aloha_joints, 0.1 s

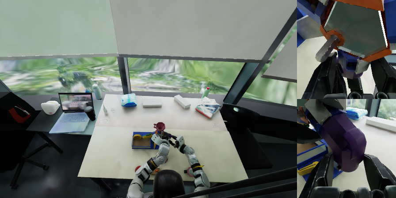R joints -45 -35 29 33 41 -3 35, 418 -66 107, 67 73 -14, 74 -67 2, 36. L joints -58 2 -35 12 -89 -24 69, 416 -27 150, 86 -10 -50, 41 -43 80, 40. Camera -73 66 1016, 70 4 -71, 6 -100 0
[-1.020, 0.032, -0.605, 0.201, -1.552, -0.423, 1.199, 0.48, -0.791, -0.616, 0.505, 0.568, 0.715, -0.058, 0.616, 0.44]

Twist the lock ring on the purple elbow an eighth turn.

[-1.022, 0.032, -0.608, 0.191, -1.543, -0.427, 1.213, 0.00, -0.795, -0.608, 0.505, 0.561, 0.713, -0.062, 0.606, 0.00]
